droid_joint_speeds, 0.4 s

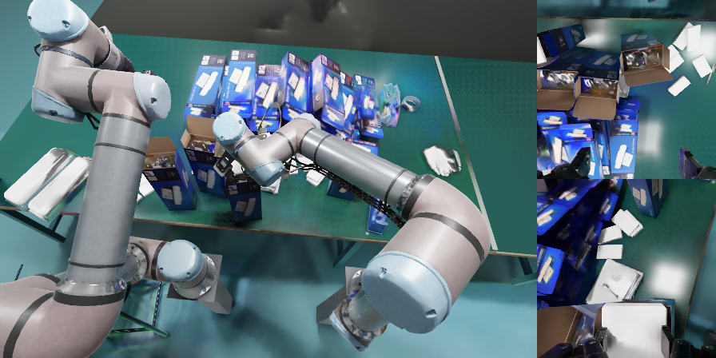R joints 138 -84 102 -117 -108 -59, 340 142 435, 34 -8 -94, -91 -29 -31, 54. L joints 87 -119 97 -94 -87 -1, 370 435 688, 46 4 -89, -1 100 3, 87. Camera -194 46 1226, 51 3 -86, 9 -100 2

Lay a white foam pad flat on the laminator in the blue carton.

[-0.01, 0.04, 0.03, -0.07, 0.00, -0.01, 0.54, 0.00, 0.00, 0.00, 0.00, 0.00, 0.00, 0.00]
